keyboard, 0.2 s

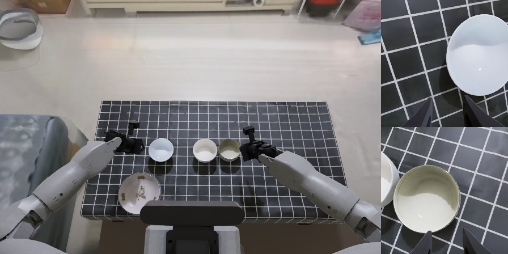R 221 1171 484, -27 84 48, 93 11 34, 29. L -248 1183 493, 34 91 23, 92 -28 -26, 29. Camera 1307, -1 89 45, 100 2 0

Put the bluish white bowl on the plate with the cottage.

R> d4 f4 w3 L> d1 f3 w5
